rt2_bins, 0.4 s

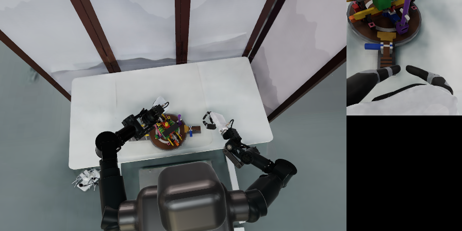R 436 -166 104, 18 71 -68, 98 -9 17, 8, tips -28 136 181, -34 162 188, -34 130 137, -57 133 135, -75 133 133. L 504 76 108, -9 25 -96, 58 -78 -25, 9, tips 45 134 179, 52 160 187, 48 129 136, 70 130 131, 89 132 128. Camera 40 19 1244, 36 -2 -93, -8 -100 -2

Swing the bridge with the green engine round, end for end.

0 128 128 128 128 129 128 237 128 128 128 128 128 128 128 128 128 128 128 128 128 128 128 119 142 128 128 128 148 236 128 128 128 128 128 128 128 128 128 128 128 128 128 128 128
